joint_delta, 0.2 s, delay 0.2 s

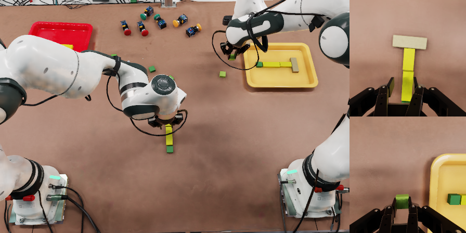R joints 14 28 7 -113 -4 140 25, 563 -296 55, -2 -1 -100, 1 -100 1, 27. L joints -56 20 -12 -128 15 148 -85, 211 24 56, 5 0 -100, 9 -100 1, 44. Camera -179 -14 1016, 41 0 -91, -2 -100 -1

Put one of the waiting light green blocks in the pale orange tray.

R441413498368523552443473 L560499508530456466578499
